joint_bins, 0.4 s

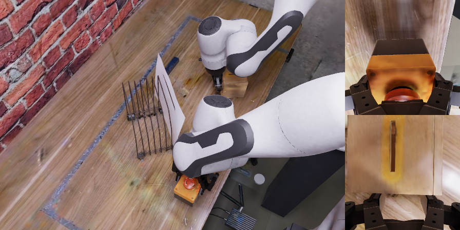R joints 0 19 10 -132 -22 140 132, 479 -195 53, -11 -21 -97, -52 84 -12, 47. L joints -4 0 -4 -155 38 146 5, 385 235 83, 0 34 -94, -100 3 1, 65. Camera 273 550 996, 26 -47 -84, -88 -48 0

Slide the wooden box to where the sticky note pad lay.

127 128 129 128 128 128 128 144 128 129 127 129 127 127 127 75
